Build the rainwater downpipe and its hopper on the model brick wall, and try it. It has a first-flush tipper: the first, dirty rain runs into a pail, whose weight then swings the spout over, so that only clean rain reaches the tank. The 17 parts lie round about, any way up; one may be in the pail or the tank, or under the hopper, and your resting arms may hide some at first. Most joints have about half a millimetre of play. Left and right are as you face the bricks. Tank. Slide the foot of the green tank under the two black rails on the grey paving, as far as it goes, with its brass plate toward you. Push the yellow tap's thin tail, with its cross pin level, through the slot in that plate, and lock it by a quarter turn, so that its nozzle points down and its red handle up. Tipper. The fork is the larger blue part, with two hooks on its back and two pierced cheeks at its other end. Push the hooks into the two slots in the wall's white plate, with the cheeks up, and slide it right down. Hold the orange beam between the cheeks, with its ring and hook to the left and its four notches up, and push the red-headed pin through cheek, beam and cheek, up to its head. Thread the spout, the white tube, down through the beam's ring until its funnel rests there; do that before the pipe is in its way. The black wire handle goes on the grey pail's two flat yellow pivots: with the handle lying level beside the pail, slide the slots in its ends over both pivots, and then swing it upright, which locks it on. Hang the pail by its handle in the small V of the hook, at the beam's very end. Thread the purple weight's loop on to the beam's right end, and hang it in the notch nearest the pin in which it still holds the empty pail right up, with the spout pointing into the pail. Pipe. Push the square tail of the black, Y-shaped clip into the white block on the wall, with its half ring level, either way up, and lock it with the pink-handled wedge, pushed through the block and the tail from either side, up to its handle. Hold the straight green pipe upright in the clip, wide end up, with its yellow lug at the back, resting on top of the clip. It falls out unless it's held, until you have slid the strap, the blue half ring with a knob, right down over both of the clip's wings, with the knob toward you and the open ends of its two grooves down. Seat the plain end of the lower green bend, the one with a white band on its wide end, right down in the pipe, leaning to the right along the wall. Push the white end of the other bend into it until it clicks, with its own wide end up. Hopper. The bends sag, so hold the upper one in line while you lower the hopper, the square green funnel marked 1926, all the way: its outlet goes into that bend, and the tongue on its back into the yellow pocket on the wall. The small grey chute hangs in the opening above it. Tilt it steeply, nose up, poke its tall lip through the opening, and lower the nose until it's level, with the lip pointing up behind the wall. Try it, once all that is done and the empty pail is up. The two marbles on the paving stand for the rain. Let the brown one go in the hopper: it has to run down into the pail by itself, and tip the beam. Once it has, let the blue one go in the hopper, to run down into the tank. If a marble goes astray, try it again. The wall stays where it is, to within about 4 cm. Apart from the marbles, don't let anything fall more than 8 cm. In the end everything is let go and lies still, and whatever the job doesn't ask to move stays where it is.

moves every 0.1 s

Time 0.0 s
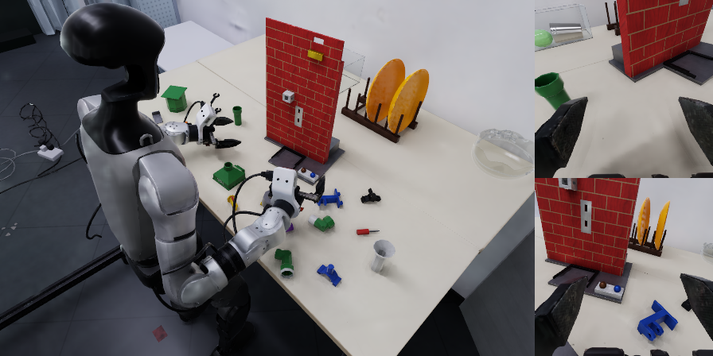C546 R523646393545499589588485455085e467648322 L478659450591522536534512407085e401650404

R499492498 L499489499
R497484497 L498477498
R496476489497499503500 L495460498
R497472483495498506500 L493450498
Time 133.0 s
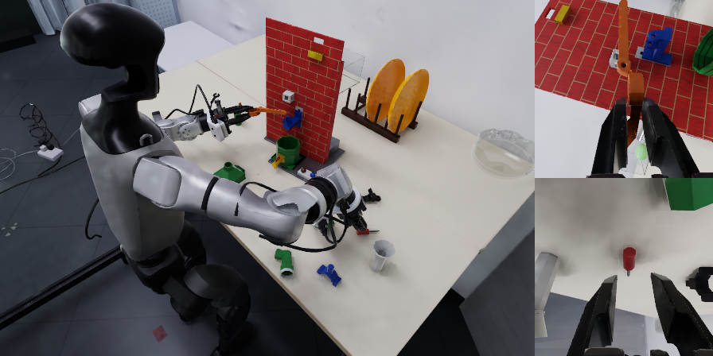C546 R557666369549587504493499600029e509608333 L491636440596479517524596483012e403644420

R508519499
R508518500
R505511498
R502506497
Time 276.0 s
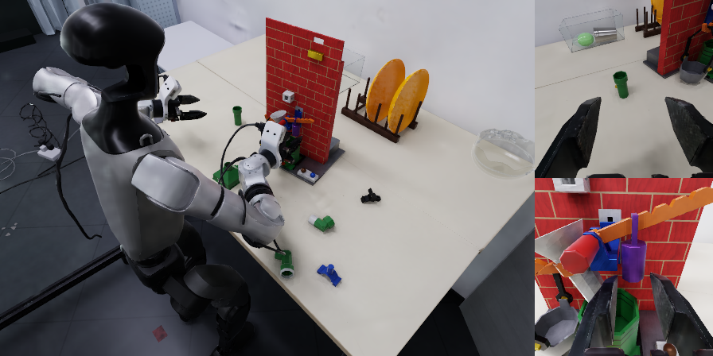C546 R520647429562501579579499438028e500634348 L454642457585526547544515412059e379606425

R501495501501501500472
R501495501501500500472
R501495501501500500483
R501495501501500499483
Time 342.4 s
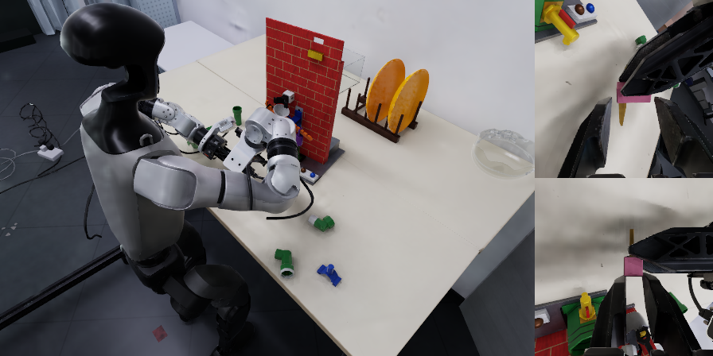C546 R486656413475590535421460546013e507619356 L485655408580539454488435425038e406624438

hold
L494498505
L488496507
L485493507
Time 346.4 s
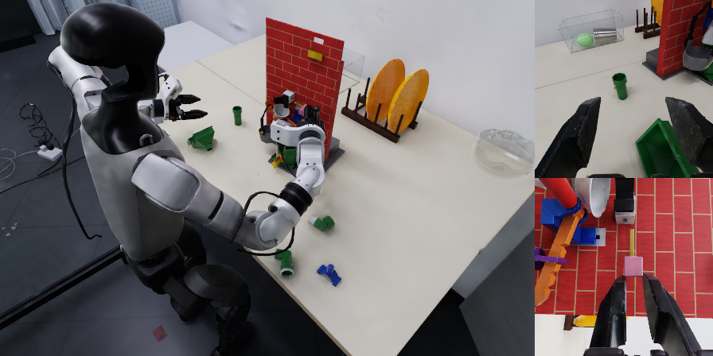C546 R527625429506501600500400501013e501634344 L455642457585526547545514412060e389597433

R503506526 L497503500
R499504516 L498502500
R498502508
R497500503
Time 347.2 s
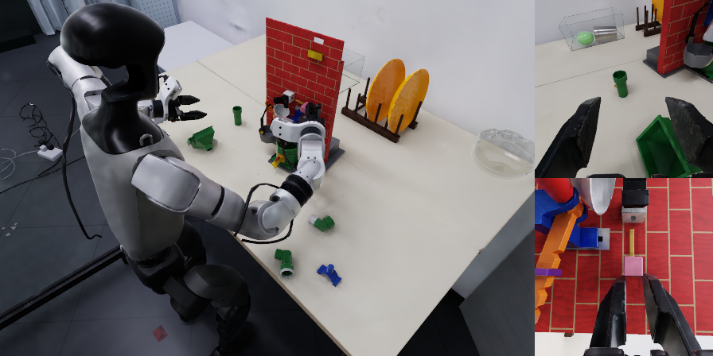C546 R528627434507501600501400501013e501633349 L454643457584527547545514412060e389597433

R497498502
R498499501
hold
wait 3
R498501502498499502490
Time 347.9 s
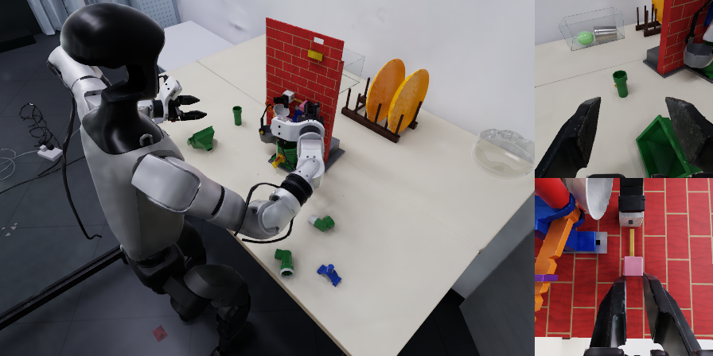C546 R527626434506501600500400501013e501632349 L454643457584527547545514412060e389597433

R496501503497498502490
R497500503498498502490
hold
hold
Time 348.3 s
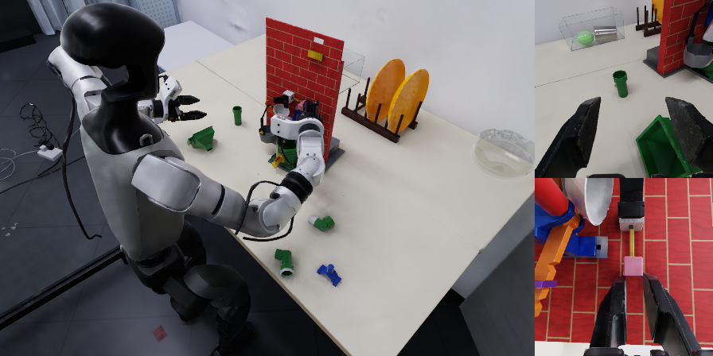C546 R526626435504503600501400503013e501632350 L454643457584527547545514412060e389597433

hold
hold
hold
hold
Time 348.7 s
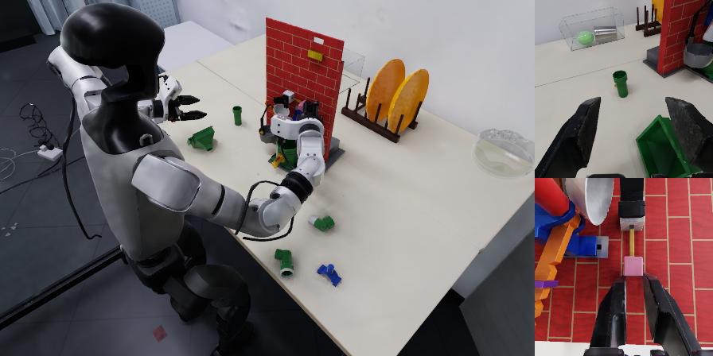C546 R526626435504503600502400503013e501632350 L454643457584527547545514412060e389597433

R499500500
R498500500
R498500501
R498500501
R498502501
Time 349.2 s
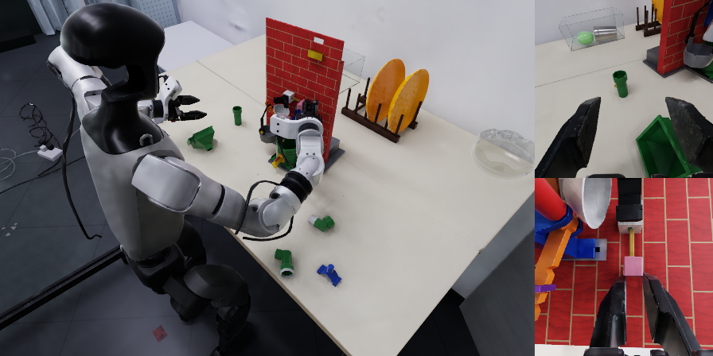C546 R526626435504503600502400503013e501632350 L454643457584527547545514412060e389597433

R495501503
R493502504
R493502504
R500500500500500500490
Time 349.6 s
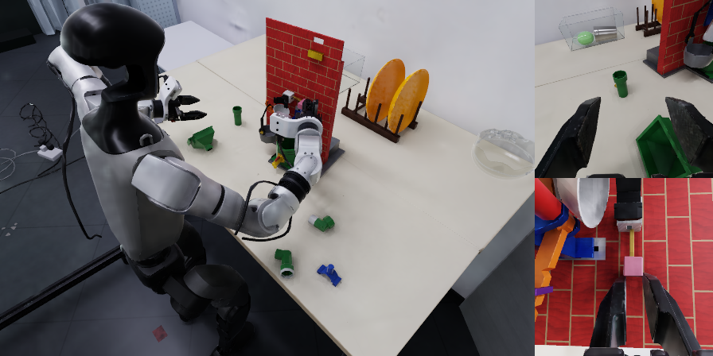C546 R526626436507503600503400502013e501633351 L454643457584527547545514412060e389597433

hold
hold
hold
hold
R500500500
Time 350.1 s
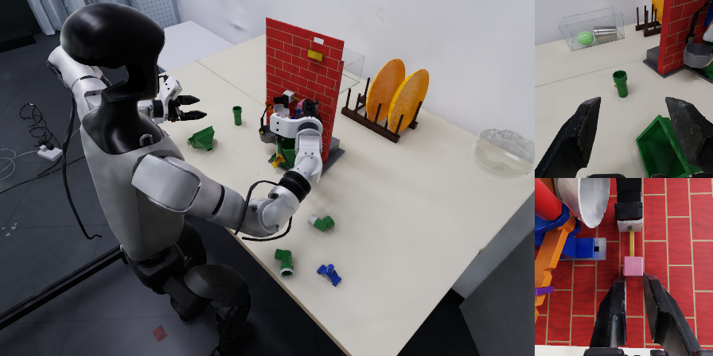C546 R526626436506503600503400503013e501632351 L454643457584527547545514412060e389597433

R500500499
R500501497500499499490
R500501496500498498490
R500501497
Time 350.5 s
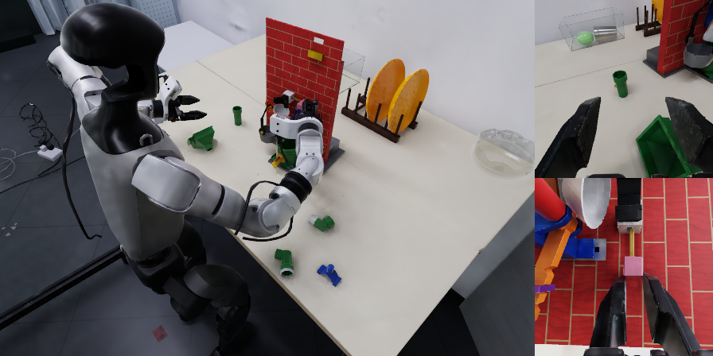C546 R526626435504502600502400502013e501632350 L454643457584527547545514412060e389597433

R501502498
R502501499
R502501499
R502501499
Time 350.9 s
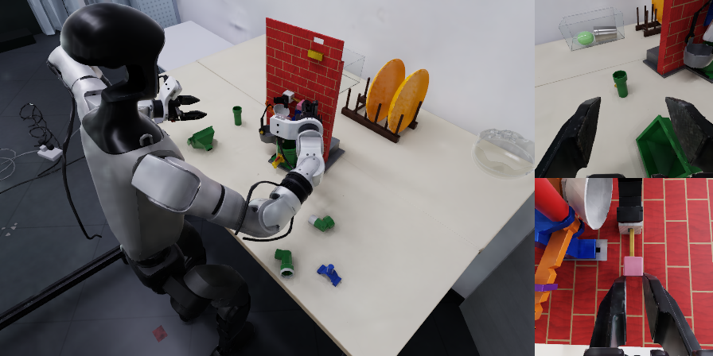C546 R526626435503502600501400502013e501632350 L454643457584527547545514412060e389597433

R503501499
R502501499
R502501500
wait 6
R499500501
R498500502
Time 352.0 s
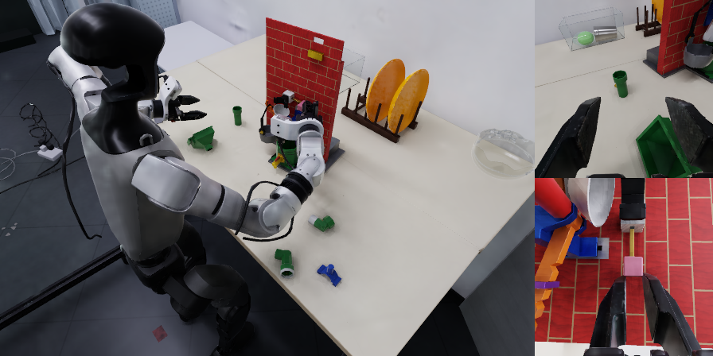C546 R526627435504503600501400503013e501632350 L454643457584527547545514412060e389597433

R497500502
R495500503
R493500505
R492501506
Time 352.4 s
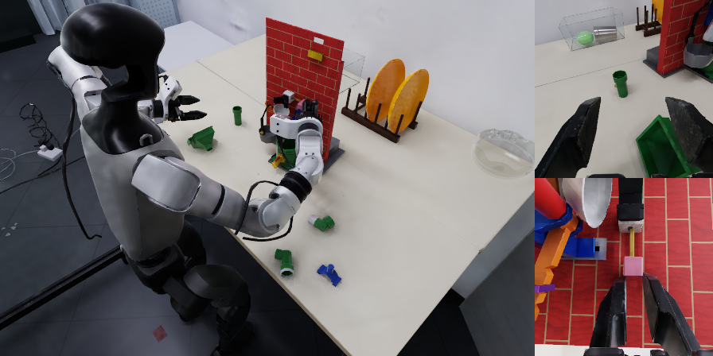C546 R526626436505502600501400502013e501632350 L454643457584527547545514412060e389597433

R493502505
R490502505
R500500500500500500490
hold
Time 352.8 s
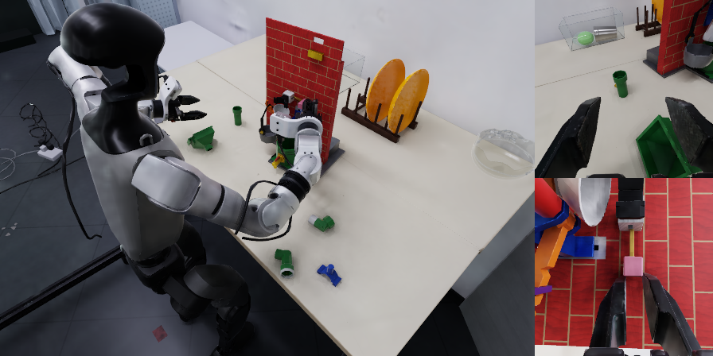C546 R526626436507503600501400503013e501633351 L454643457584527547545514412060e389597433

hold
hold
hold
hold
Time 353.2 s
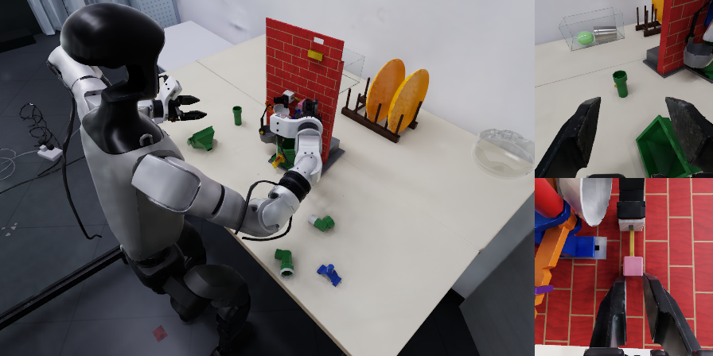C546 R526626436507503600501400503013e501632351 L454643457584527547545514412060e389597433

hold
R500500499
R499501497500498501490
R499501496500497501490
R500501496
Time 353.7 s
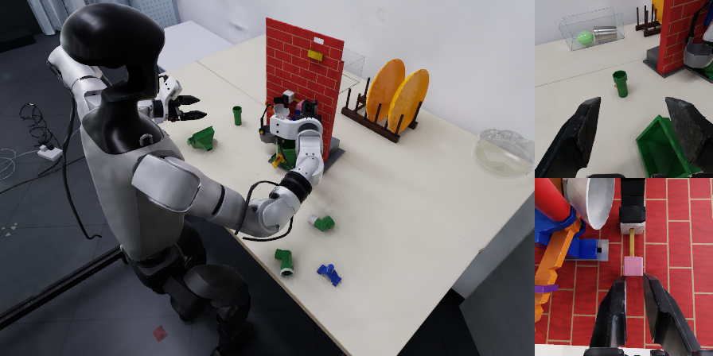C546 R526626435504503600501400503013e501632350 L454643457584527547545514412060e389597433

R502500498
R502500499
R502500499
R502500499
R502500499
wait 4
R500501500
R500501501
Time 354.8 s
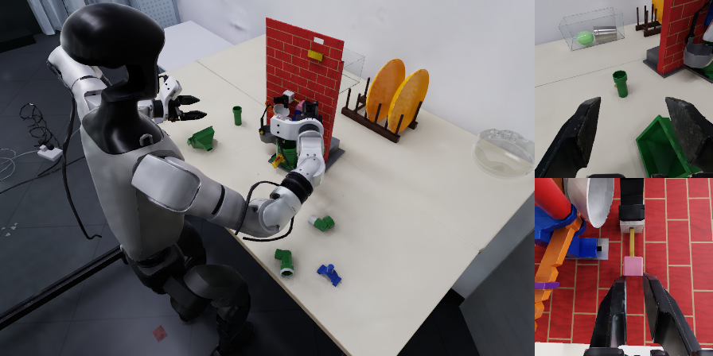C546 R526626435504503600501400503013e501632350 L454643457584527547545514412060e389597433

R499501502
R498500502
R497501503
R494501505
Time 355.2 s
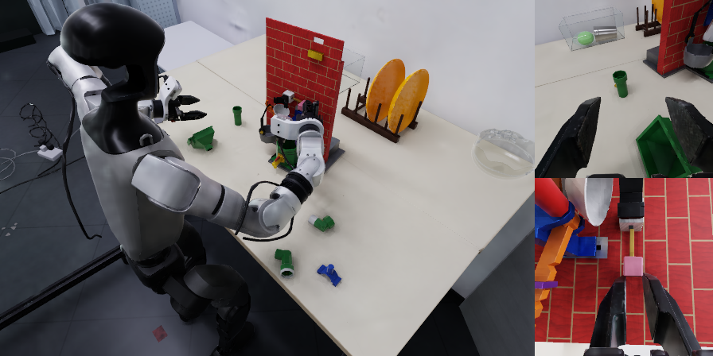C546 R526626435504502600502400502013e501632350 L454643457584527547545514412060e389597433

R492501507
R493502505
R491503506
R488502508
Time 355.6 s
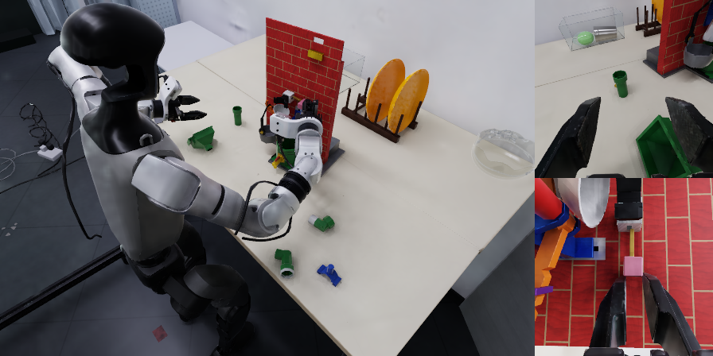C546 R526626436507502600502400502013e501633351 L454643457584527547545514412060e389597433

R488502508
R500500500500500500490
R500500500
R498500501
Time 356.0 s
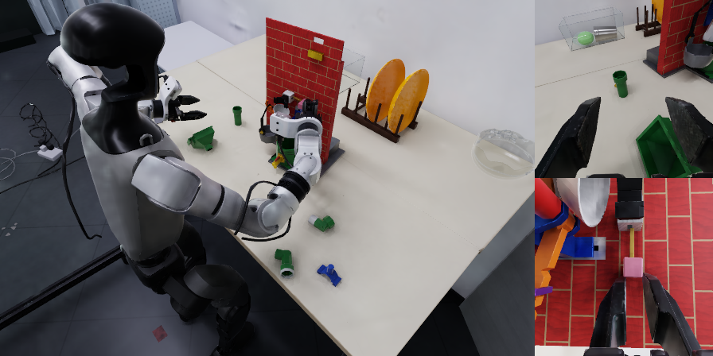C546 R526626436507502600502400502013e501633351 L454643457584527547545514412060e389597433

R498500501
R498499501
R498499501
R499499501
R500499500
R499500500
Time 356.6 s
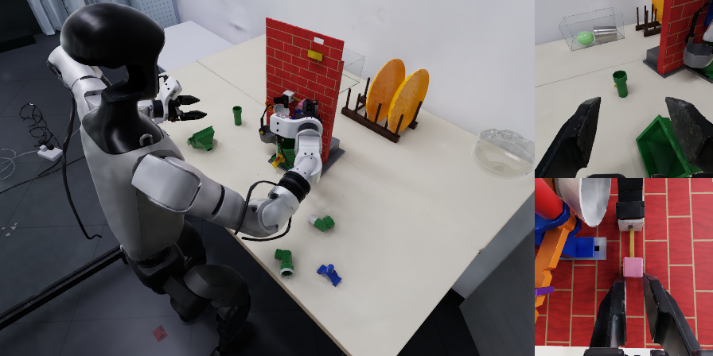C546 R526626436507502600502400502013e501633351 L454643457584527547545514412060e389597433

R499500499500499500490
R499500499499498499490
R498501499499497499490
R498501499499497499490
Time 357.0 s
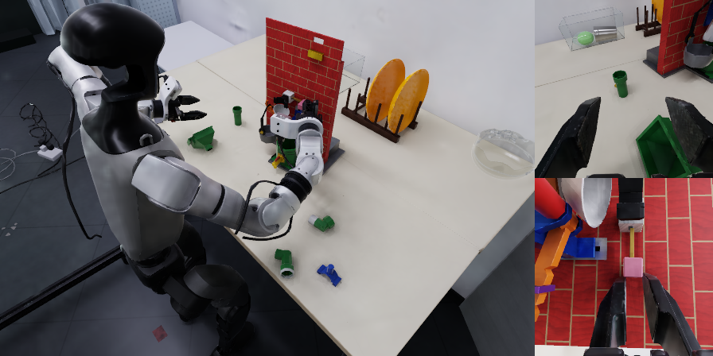C546 R526626436505502600502400502013e501632351 L454643457584527547545514412060e389597433

R498501499499497499490
R498501500
R498501501
hold
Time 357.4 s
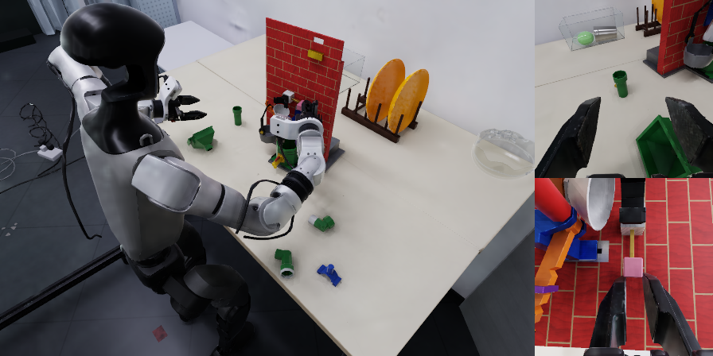C546 R525627436502503600501400503013e502632351 L454643457584527547545514412060e389597433

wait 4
R499500501
R498500501
R497500502
R496500503
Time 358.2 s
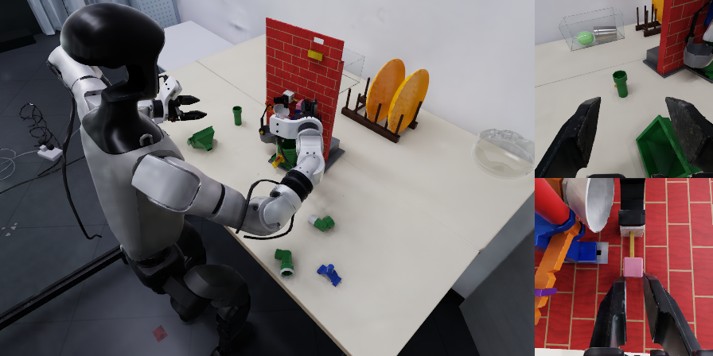C546 R525626436502503600501400503013e502632351 L454643457584527547545514412060e389597433

R494501504
R493501505
R492500506
R492501506
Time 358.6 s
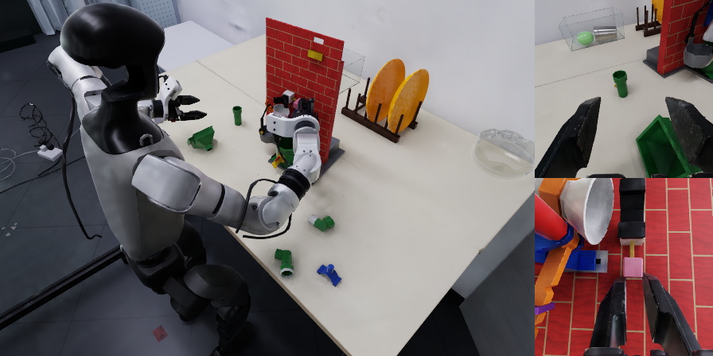C546 R523626438502503600501400503013e501632352 L454643457584527547545514412060e389597433

R492501505
R492501505
R493501505
R492501505
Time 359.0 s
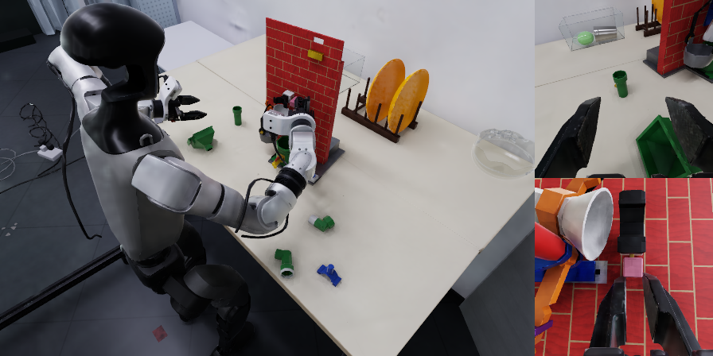C546 R521626440502503600501400503013e500633353 L454643457584527547545514412060e389597433

R493501504
R495500503
R495500503
R495501503
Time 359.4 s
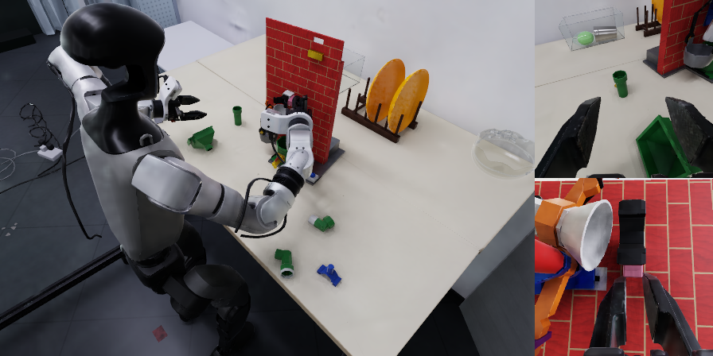C546 R520626440503503600501400503013e499634353 L454643457584527547545514412060e389597433

R496501502
R496501502
R500500500
hold
hold
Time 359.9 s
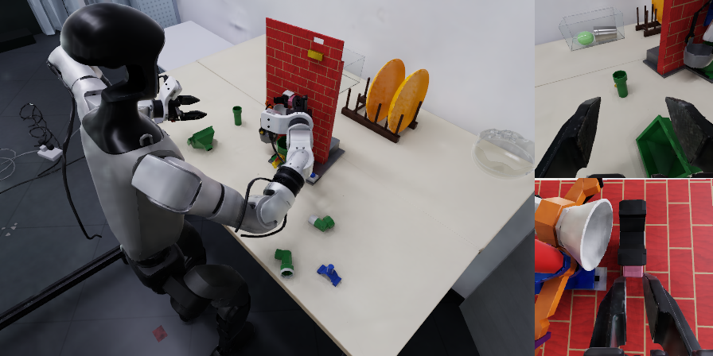C546 R520626441502503600501400503013e500634353 L454643457584527547545514412060e389597433

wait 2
R499500500
R498500500
R497500500
R496499500
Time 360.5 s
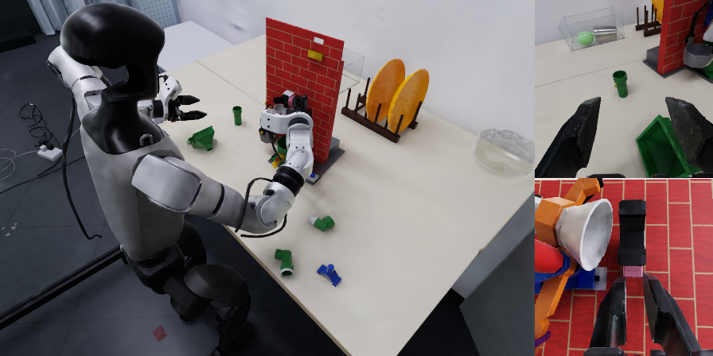C546 R520626440503504600501400504013e500634353 L454643457584527547545514412060e389597433

R495499501
R495499501
R494499502
R493499502
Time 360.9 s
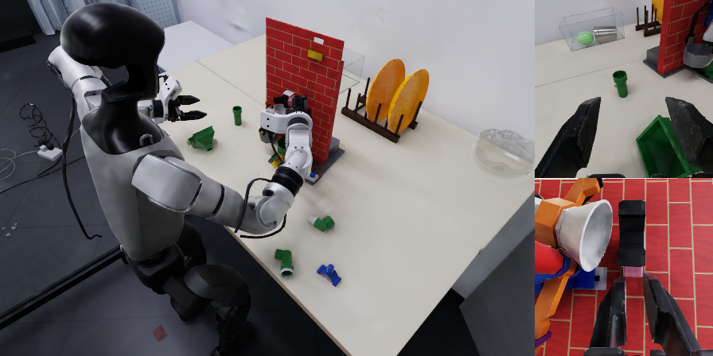C546 R520626440504504600501400504013e499634353 L454643457584527547545514412060e389597433

R496500501
R498500500
R498500501
R498500501
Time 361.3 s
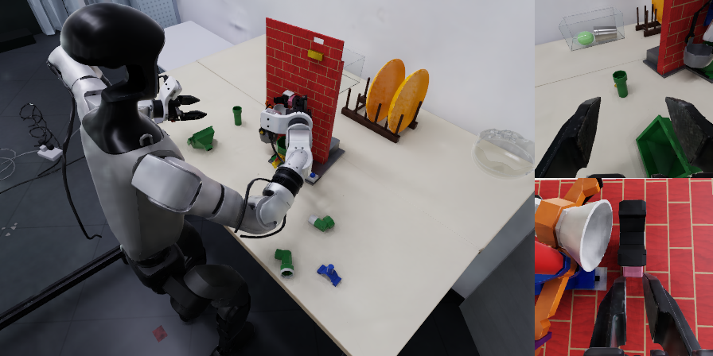C546 R520626440503503600501400503013e499634353 L454643457584527547545514412060e389597433

R497500501
R497500500
R497499500
R497500501
R498500501
